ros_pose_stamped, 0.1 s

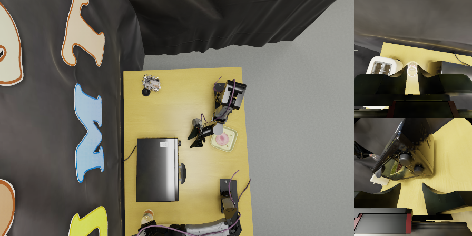R 217 -36 110, 94 31 -11, 16 -72 -67, 64. L 486 391 262, 82 13 -55, 17 -99 1, 26. Camera 294 -48 1384, 0 -11 -99, -100 4 0
right_pose: {position: {x: 0.2168, y: -0.0357, z: 0.1100}, orientation: {x: -0.728, y: 0.157, z: -0.576, w: 0.338}}
right_gripper: {position: 0.0635}
left_pose: {position: {x: 0.4863, y: 0.3911, z: 0.2622}, orientation: {x: -0.878, y: -0.076, z: -0.471, w: 0.036}}
left_gripper: {position: 0.0264}

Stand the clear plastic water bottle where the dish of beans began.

right_pose: {position: {x: 0.1860, y: -0.0174, z: 0.1256}, orientation: {x: -0.747, y: -0.067, z: -0.564, w: 0.346}}
right_gripper: {position: 0.0699}
left_pose: {position: {x: 0.4110, y: 0.3811, z: 0.2660}, orientation: {x: -0.878, y: -0.071, z: -0.472, w: 0.033}}
left_gripper: {position: 0.0218}
